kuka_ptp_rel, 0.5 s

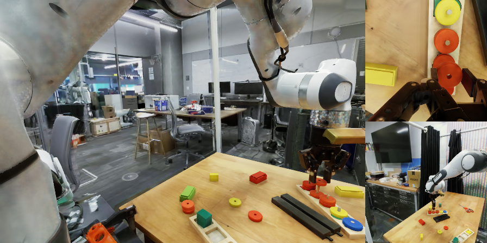R joints -18 46 4 -87 -4 132 -61, 686 -177 72, 0 0 -100, -74 67 0, 35. Camera 43 -293 366, 64 74 -20, 76 -65 -3

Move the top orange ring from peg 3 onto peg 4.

PTP_REL {A1 0.06, A2 0.84, A3 -0.01, A4 0.40, A5 -0.07, A6 0.50, A7 0.08}
GRIP(0.5)
